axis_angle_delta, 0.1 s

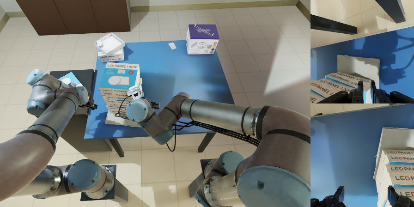R 333 46 194, 60 -9 -79, 13 99 -1, 77. L 356 332 153, 2 -53 -85, 13 84 -53, 15. Camera -161 21 974, 53 -2 -85, -6 -100 -1

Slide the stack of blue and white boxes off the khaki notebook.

right position: -0.2 2.3 -1.1; rotation: 0.15 -0.95 -0.28 0.4; gripper: 7.7
left position: -0.1 -0.2 -1.4; rotation: -0.74 0.51 -0.44 2.0; gripper: 1.5
